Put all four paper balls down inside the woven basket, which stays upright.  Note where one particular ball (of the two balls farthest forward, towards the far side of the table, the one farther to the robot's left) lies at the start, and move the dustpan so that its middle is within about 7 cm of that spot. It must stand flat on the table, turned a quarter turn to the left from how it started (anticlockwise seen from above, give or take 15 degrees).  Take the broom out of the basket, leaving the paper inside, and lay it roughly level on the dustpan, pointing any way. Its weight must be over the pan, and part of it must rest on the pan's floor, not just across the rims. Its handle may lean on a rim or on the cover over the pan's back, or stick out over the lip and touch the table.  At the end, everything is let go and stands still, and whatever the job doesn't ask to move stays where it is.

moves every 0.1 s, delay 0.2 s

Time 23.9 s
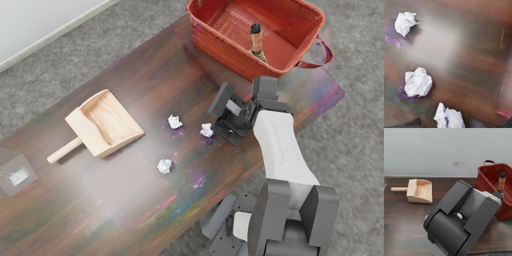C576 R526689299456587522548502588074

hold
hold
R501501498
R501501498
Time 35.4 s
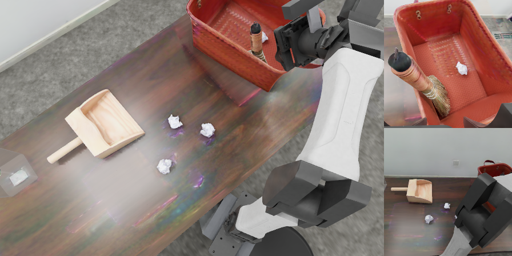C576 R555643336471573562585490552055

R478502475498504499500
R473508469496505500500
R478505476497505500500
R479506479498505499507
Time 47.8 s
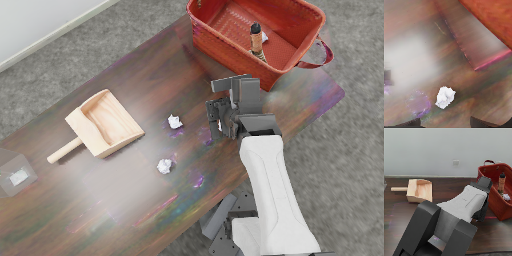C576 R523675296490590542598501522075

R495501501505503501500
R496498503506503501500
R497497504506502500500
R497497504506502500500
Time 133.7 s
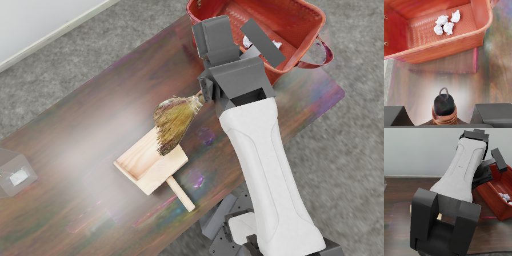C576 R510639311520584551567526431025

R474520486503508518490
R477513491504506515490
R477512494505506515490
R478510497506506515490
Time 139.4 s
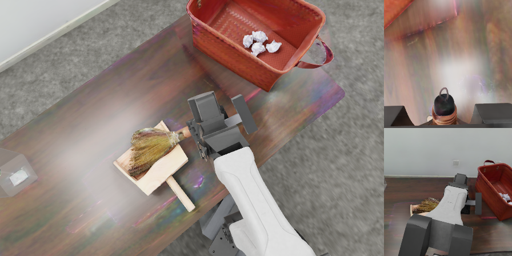C576 R498673296499589546546541421024

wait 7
R501501499499500500505
hold
R501501499499500500514
R501500499
hold
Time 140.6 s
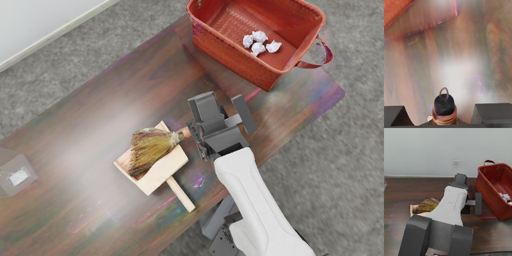C576 R498673296499589546546541421026

R500499499499501500487
R499499499499501501506
R500499500499501501515
R500499500499501501524
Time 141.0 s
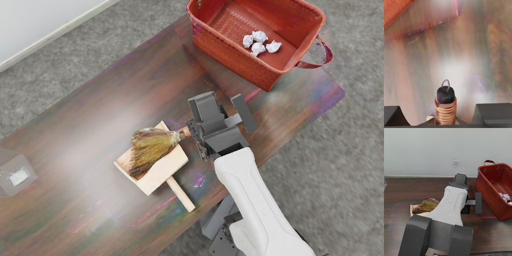C576 R498673295499589546547541422032

R499498500499501501513
R499492497500501500507
R499485495
R500469491
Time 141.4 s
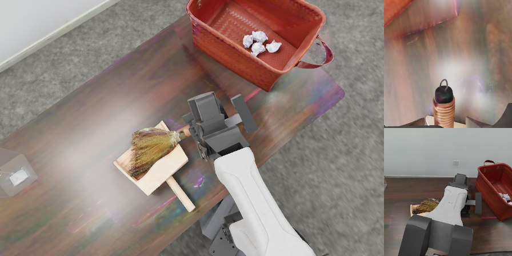C576 R499673295499589545547540422060

R499453490
R498444490502501502500
R500444488
R502459487
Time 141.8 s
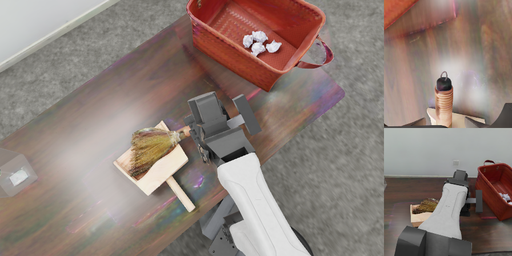C576 R499665292498589546548541422058

R502472486497502499500
R502486488497502499500
R502493492498503499500
R502495497
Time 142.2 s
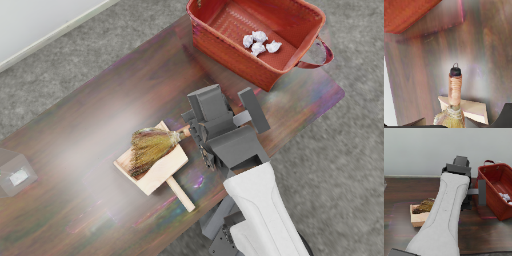C576 R498651290497588547548542423058

R501494501
R500493503502502500500
R500492504503502500500
R500492504503502500500
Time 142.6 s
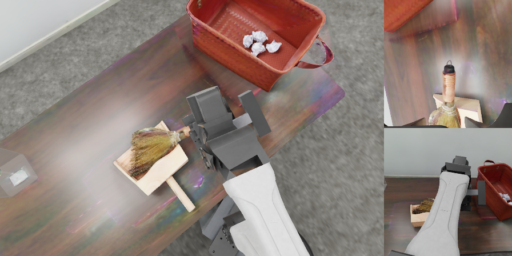C576 R499652287498590543548539421058

R501495504
R502497503
R501499501
hold
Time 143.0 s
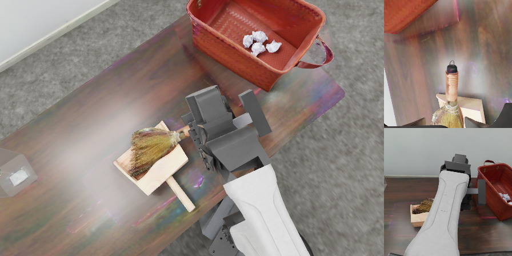C576 R499650288498589545547541421058

hold
hold
hold
hold
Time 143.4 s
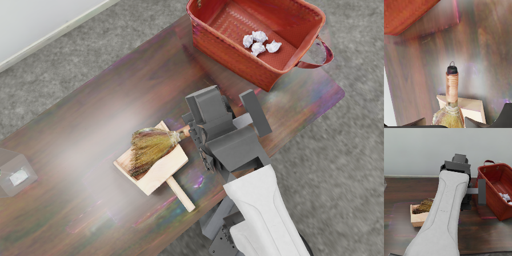C576 R499650288499589546546541421058

hold
hold
hold
hold
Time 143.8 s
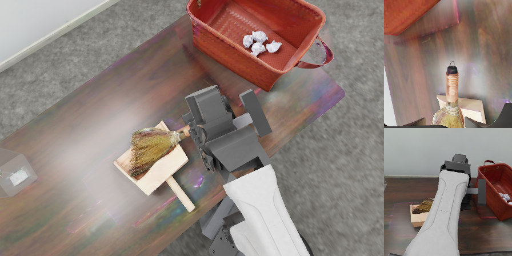C576 R499650288499589546546541421058

hold
hold
hold
hold
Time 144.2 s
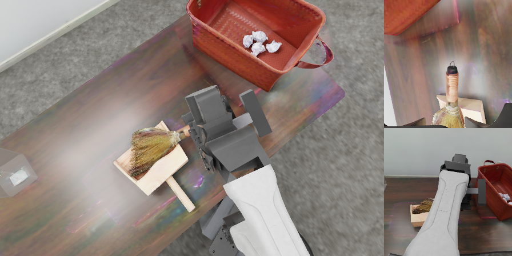C576 R499650288499589546546541421058

done
